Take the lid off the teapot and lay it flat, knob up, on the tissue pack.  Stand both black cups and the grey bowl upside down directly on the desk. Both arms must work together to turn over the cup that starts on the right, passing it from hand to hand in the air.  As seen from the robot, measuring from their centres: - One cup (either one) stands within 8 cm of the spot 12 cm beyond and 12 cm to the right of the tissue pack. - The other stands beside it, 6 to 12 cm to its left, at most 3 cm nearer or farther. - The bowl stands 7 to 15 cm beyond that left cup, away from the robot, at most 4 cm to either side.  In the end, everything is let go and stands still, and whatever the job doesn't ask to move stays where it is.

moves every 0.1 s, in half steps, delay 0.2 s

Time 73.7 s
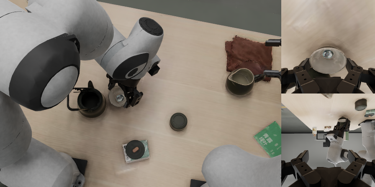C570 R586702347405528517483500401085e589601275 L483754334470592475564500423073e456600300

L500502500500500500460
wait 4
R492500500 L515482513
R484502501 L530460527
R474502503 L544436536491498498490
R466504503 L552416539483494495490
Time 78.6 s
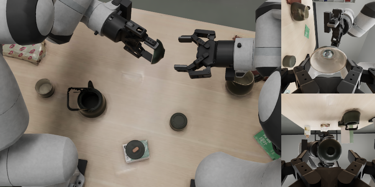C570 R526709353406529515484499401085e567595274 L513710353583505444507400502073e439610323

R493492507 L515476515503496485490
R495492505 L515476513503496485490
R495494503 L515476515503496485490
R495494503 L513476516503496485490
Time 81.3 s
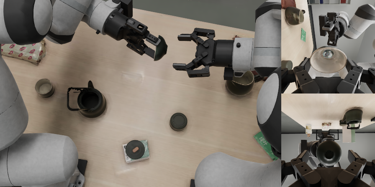C570 R525709354406528517482500402085e567595273 L515707354584501446501400500073e439610323

L500496502
L500496502
L501496504
L501498504
L501498504
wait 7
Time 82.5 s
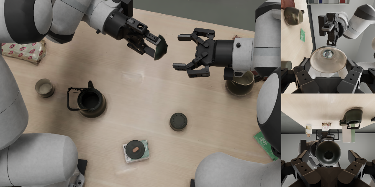C570 R525709354406528517482500402085e567595273 L515707355584500445500400500073e439611323

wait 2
R486500503
R473498505
R459498508
R453500509
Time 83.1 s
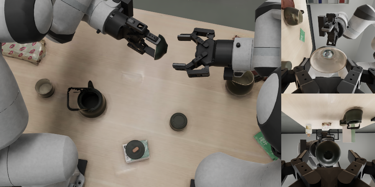C570 R524708354405528517482500402085e566595273 L515707355584500445500400500073e439611324

R465504507
R469506506
R473506507
R473506509
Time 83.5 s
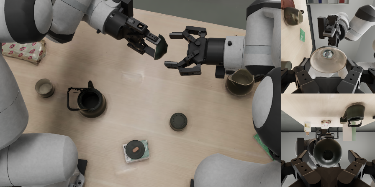C570 R518707355405526517483500401085e565595274 L515707355584500445500400500073e439611324

R479506506
R481506506
R483506507
R481506508
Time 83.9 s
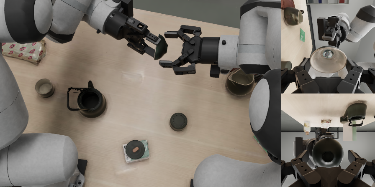C570 R515707356405526517483500401085e564595274 L515707355584500445500400500073e439611324

R479506508
R479506508
R485506507
R491506506
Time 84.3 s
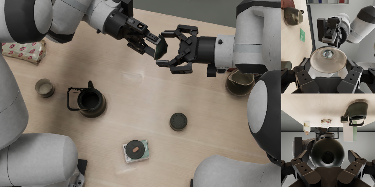C570 R513707356405526517483500402085e564595274 L515707355584500445500400500073e439611324

R495506505
R497504507
R497504505
R499502504
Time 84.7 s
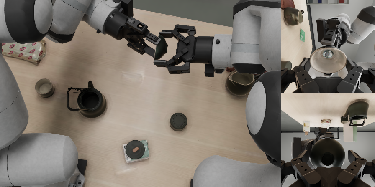C570 R511708356405527517483501402085e563595274 L515707355584500445500400500073e439611324

R499502504
R499502504
R499502504498500498460
R499502504498500498460
R499502504498500500460
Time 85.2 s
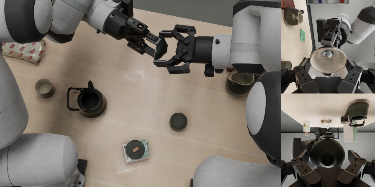C570 R511708357405527517483501402083e563595274 L515707355584500445500400500073e438611324

R496502503498500500460
R496502503498500500460
R496502503498500500460
hold
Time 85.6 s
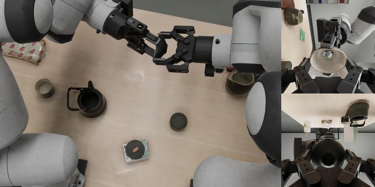C570 R511708357405527517482501402073e563595274 L515707355584500445500400500073e438611324

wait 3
L502498498500500500514
L502498498500500500512
L502498498500500500512
L500498498500500500506
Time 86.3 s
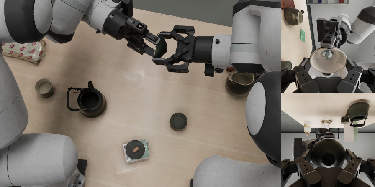C570 R511708357405528517482501402073e563595274 L515707355584500445500400500075e438611324

R505500503
R507498505
R507498505
R507498505
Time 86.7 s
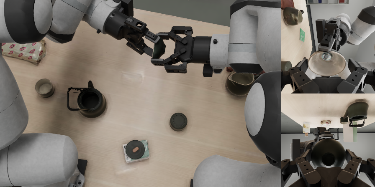C570 R510708357405528517483500402073e563595274 L515707355584500445500400500085e438611324

R507498505
R507498505
R507498505
R526500499498498498490 L474502503
R546502493497496496490 L449502508
R542514488486490489490 L420502510501502504500
R531522482476484480490 L402504509502506510500
R513520483476482480490 L418502506502508510500
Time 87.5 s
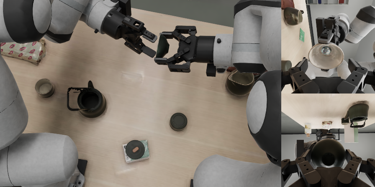C570 R514709357406529517481499402073e564595274 L512707355584499446499400501085e437611323

R501524484473482475490 L418502498500516520500
R495530483468480470490 L419502492498526531500
R490538482462480465490 L412504489496532542500
R486540482460480461490 L407502492495534548500
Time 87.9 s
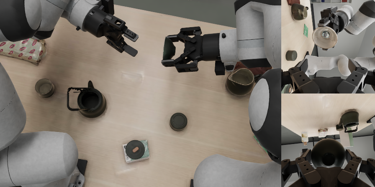C570 R518712356408539508486488402073e564595274 L498707356582504443505400501085e434610322

R489540484460484461490 L403504495494532552500
R491542485457486460490 L401506495494530552500
R493542487459490459490 L400510497492526555500
R496542489459494459490 L400514499490524555500
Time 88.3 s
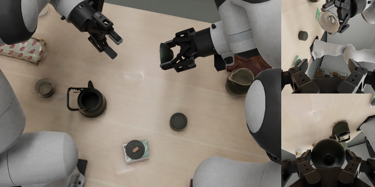C570 R517717353417555492490470405073e563596276 L485707353570519431526403500085e433607319

R496532493471496469490 L429512504492518542500
R496532493473498469490 L430514508494514542500
R498534490473498465490 L424518507492512544500
R500528492478498470490 L434516507493510538500
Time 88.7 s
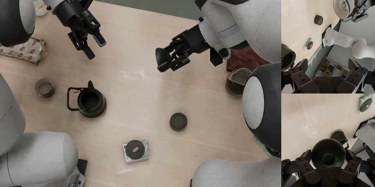C570 R516721352427565479485455412073e563597279 L471709352557531424547412500085e433606317

R498530492477500468490 L426516508496508542500
R498532492477502464490 L418516510497506545500
R500530492482502469490 L431514510498504541500
R499532494481504467490 L425516513502500542500
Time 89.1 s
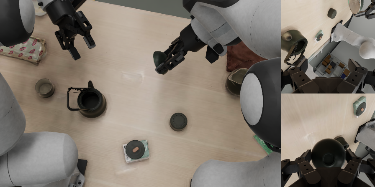C570 R516725351437572472476447419073e562598282 L461711351548538421562422501085e433606317

R501534494482506463490 L417520512505498548500
R503530493485506466490 L429520514506498542500
R501532494486508462490 L425522511509494545500
R503534493486510458490 L418526508512492549500
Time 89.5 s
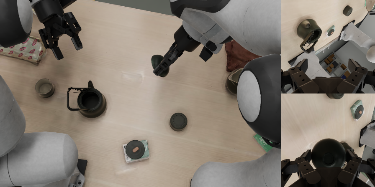C570 R515729350447578466464444426073e562599284 L449712352541545421576435502085e432605315

R505528495489508465490 L436524507512494540500
R504532497493510463490 L435530501516490540500
R507536496493514456490 L434538497519486545500
R509542496496516450490 L433550491524484548500
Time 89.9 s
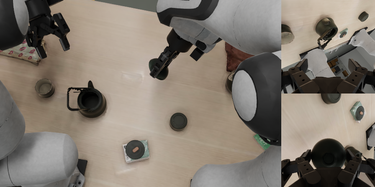C570 R515733349459583464450446433073e560600286 L439714353535555424586450503085e431603312

R507544495498518447490 L436556484528482549500
R505546495504518446490 L447564478532482549500
R507546493506518446490 L454570474534482548500
R507548493511518445490 L466576470538482548500
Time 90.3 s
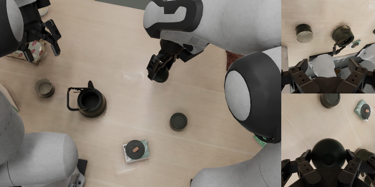C570 R515738349475590464432457440073e557601288 L429721352528568433594468507085e431600306

R509548492514516446490 L473580467540482545500
R509536492513510461490 L483556475529488533500
R511542492511508465490 L487550476528490529500
R515546493512508467490 L485546485528492527500
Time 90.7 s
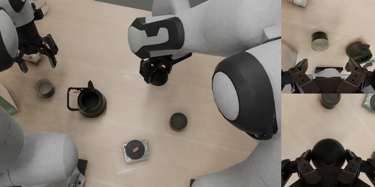C570 R515745349496595469418479447073e553602290 L424733347518583447598487513085e432596297

R517548495512506469490 L484542491527494525500
R511548494510502478490 L489528494520496518500
R507542496507498486490 L492514502513498514500
R508536498504498491490 L494504509508500509500
